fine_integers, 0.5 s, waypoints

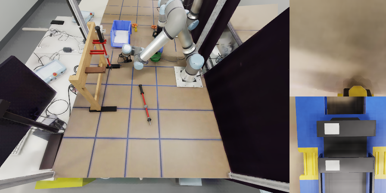R 284 -28 106, 1 0 -100, -98 22 -1, 87. L 646 126 19, 19 -56 -80, 95 31 0, 16. Camera 453 1085 914, -2 -47 -88, -100 -1 3
28357,-2781,10566,-19625,24440,-10,8700,64635,12636,1880,15135,20904,-4958,1604

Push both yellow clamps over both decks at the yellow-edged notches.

28416,-2800,10589,-19601,24461,29,8750,64635,12636,3880,15406,21951,-4282,11
